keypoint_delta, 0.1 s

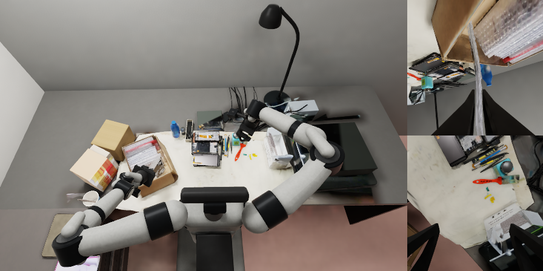R 188 904 569, -8 99 7, 52 -1 86, 89. L -268 1022 434, 18 74 65, -88 -17 44, 10. Camera 1226, -1 85 52, 100 1 0

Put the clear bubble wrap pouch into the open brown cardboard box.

R500500500498500496502500504 L488509505506503493489500502
